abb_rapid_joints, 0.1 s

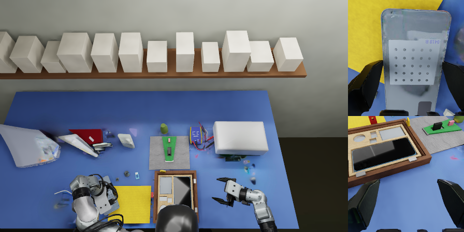R joints -4 -64 -1 -11 38 5 64, 226 -156 94, 26 82 -50, 95 -31 -1, 75. L joints -79 86 -90 44 33 -83 -31, 177 328 30, -18 -12 -98, -50 87 -1, 73. Camera 49 15 1095, 46 2 -89, 4 -100 -1
T_ROB_R: MoveAbsJ [-4.0,-64.4,-1.1,-11.3,37.6,5.4,64.2], vmax, fine, tool0;
T_ROB_R: g_MoveTo 74.6;
T_ROB_L: MoveAbsJ [-79.0,85.9,-90.2,44.1,33.5,-82.9,-31.1], vmax, fine, tool0;
T_ROB_L: g_MoveTo 73.1;

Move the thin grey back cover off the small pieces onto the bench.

T_ROB_R: g_MoveTo 75.2;
T_ROB_L: MoveAbsJ [-74.5,92.6,-79.6,27.7,87.3,-84.9,11.9], vmax, fine, tool0;
T_ROB_L: g_MoveTo 32.1;
